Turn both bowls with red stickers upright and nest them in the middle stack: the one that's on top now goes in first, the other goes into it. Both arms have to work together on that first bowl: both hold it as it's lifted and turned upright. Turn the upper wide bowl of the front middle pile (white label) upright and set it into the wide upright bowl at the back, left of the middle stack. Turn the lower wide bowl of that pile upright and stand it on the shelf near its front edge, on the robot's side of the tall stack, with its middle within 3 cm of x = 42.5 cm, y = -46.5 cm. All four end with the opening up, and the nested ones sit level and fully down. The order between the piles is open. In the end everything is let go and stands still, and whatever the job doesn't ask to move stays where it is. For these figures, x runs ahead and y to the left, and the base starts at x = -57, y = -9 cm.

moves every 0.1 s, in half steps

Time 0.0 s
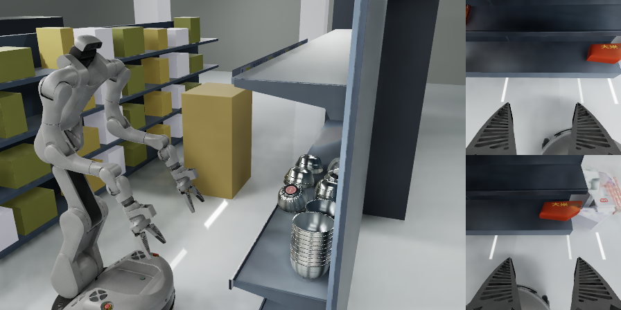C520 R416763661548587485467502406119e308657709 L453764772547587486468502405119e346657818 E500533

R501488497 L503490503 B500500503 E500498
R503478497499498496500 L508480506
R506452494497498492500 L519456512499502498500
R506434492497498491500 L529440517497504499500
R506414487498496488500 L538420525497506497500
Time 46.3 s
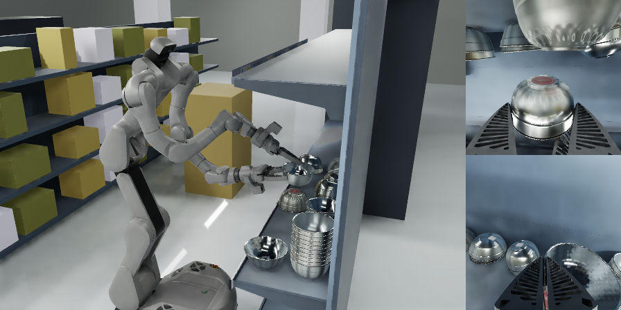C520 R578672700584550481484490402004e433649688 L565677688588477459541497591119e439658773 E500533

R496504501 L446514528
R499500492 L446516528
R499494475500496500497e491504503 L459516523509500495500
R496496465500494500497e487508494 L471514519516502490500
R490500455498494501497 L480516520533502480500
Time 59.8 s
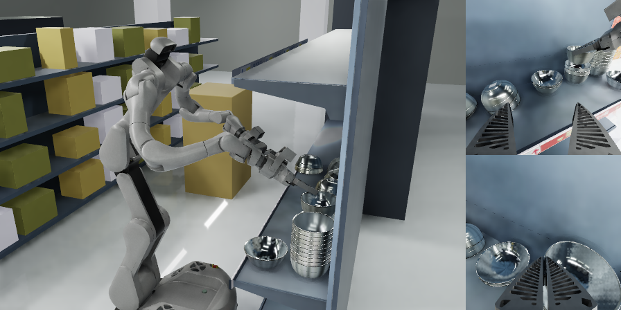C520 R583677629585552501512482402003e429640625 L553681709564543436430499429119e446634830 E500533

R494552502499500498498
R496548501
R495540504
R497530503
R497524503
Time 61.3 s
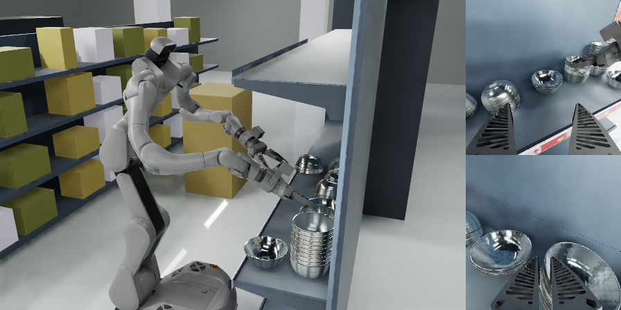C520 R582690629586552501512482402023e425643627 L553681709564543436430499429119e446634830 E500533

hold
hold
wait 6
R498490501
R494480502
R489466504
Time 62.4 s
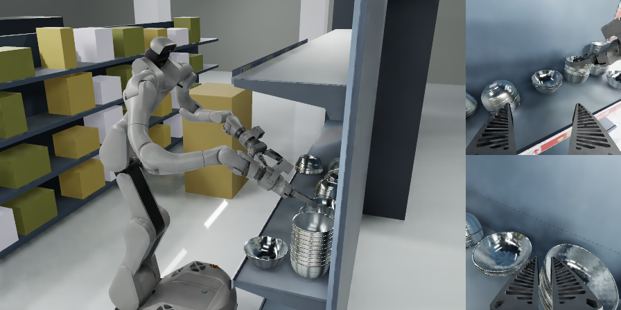C520 R581687630586551501512482402024e424643627 L553681709564543436430499429119e446634830 E500533

R483456506
R475456507
R467462510
R452472513507508502540
R438478516512518504540
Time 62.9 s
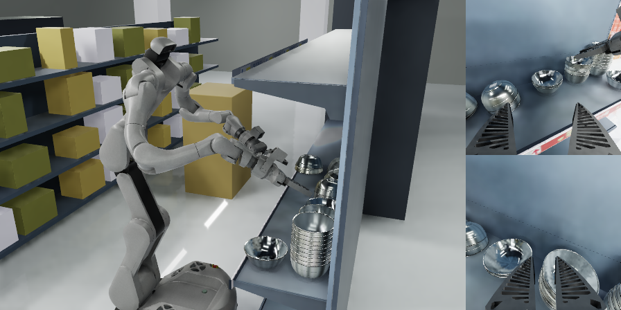C520 R574676631586551498507484402050e420643626 L553681709564543436430499429119e446634830 E500533

R422490526517524507540
R416494532520526508540
R422500532520526508540
R435502532519524506533
R460504525514514503518
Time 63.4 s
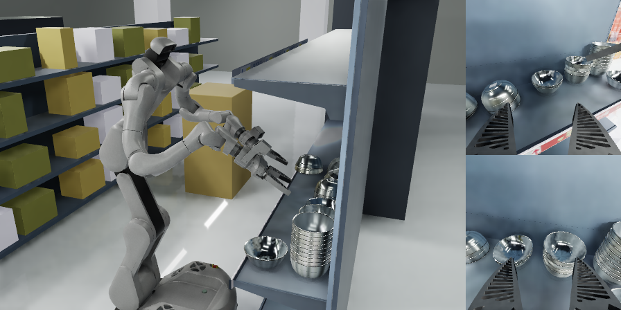C520 R557673635582556487485498401115e415652640 L553681709564543436430499429119e446634830 E500533

R481504518508506504507
R494502506
R500498506e497496491
R501496504e495496485
R501496497
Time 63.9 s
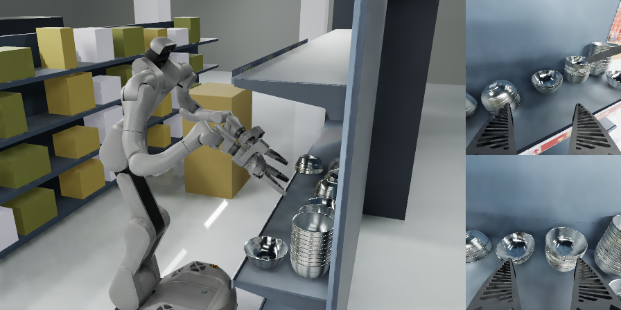C520 R555673636581557486483500401119e415653642 L553681709564543436430499429119e446634830 E500533

hold
hold
hold
hold
hold
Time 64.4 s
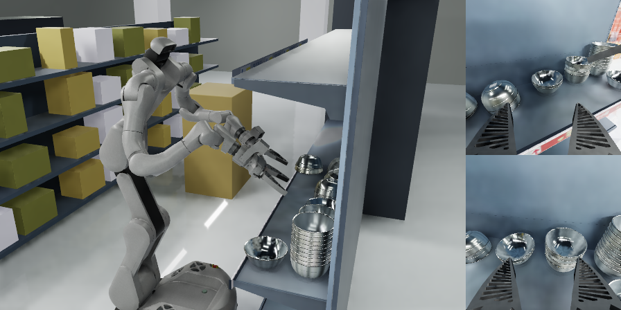C520 R555673636581557486483500401119e415653642 L553681709564543436430499429119e446634830 E500533

hold
hold
hold
hold
hold
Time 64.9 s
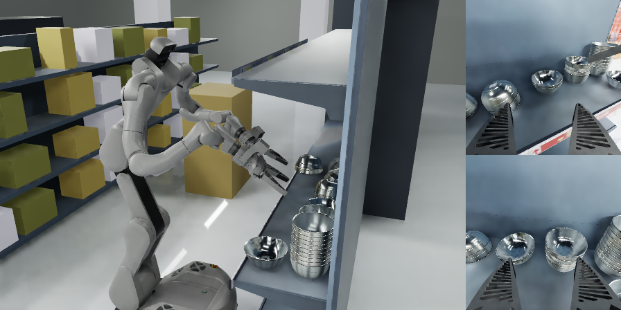C520 R555673636581557486483500401119e415653642 L553681709564543436430499429119e446634830 E500533

hold
hold
hold
hold
hold
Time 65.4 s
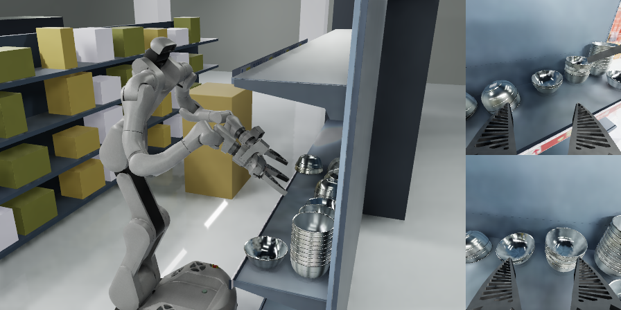C520 R555673636581557486483500401119e415653642 L553681709564543436430499429119e446634830 E500533

done
